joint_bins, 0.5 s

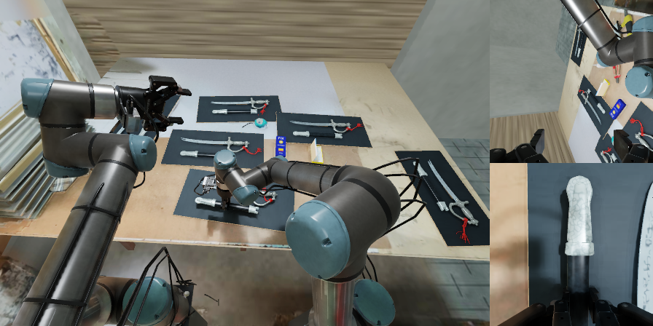R joints 124 -67 109 -132 -90 -228, 392 118 38, 0 1 -100, 99 -15 0, 25. L joints 87 -115 112 -138 -139 -58, 405 212 546, 46 -79 -41, -21 36 -91, 82. Camera -114 61 956, 63 -2 -78, 0 -100 2

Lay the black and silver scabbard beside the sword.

128 130 129 125 128 128 1 128 128 128 128 128 128 240
